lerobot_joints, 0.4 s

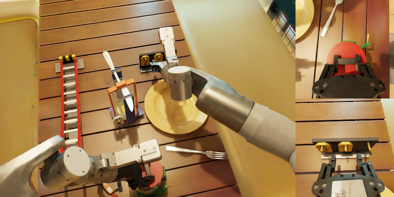R joints 55 16 -66 -70 83 26 -51, 657 -70 85, 79 1 -62, 2 -100 1, 42. L joints -67 67 85 -130 -50 39 -29, 281 50 125, 7 -64 -77, -100 -9 -1, 34. Camera 113 78 809, 49 -9 -87, -18 -98 0
{"right_j1.pos": 55.0, "right_j2.pos": 15.6, "right_j3.pos": -65.9, "right_j4.pos": -69.6, "right_j5.pos": 82.5, "right_j6.pos": 25.7, "right_j7.pos": -51.2, "right_grip.pos": 60, "left_j1.pos": -66.6, "left_j2.pos": 67.1, "left_j3.pos": 85.4, "left_j4.pos": -129.7, "left_j5.pos": -49.9, "left_j6.pos": 38.7, "left_j7.pos": -29.0, "left_grip.pos": 49}

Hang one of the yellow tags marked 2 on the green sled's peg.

{"right_j1.pos": 55.3, "right_j2.pos": 14.1, "right_j3.pos": -66.0, "right_j4.pos": -66.6, "right_j5.pos": 82.0, "right_j6.pos": 24.9, "right_j7.pos": -50.0, "right_grip.pos": 62, "left_j1.pos": -65.6, "left_j2.pos": 67.4, "left_j3.pos": 86.2, "left_j4.pos": -129.2, "left_j5.pos": -48.9, "left_j6.pos": 37.5, "left_j7.pos": -29.0, "left_grip.pos": 0}
